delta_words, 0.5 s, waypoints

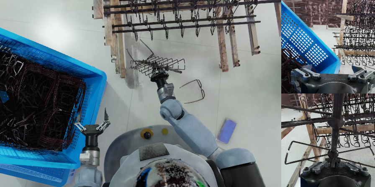R 72 1122 344, -23 42 88, 97 14 18, 9. L -207 966 90, -4 27 96, 100 0 4, 104. Camera 1525, 0 99 16, 100 0 0

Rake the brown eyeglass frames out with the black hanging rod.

R right 49 down 1 near 51 tipnear 1 ccw 8 close 9
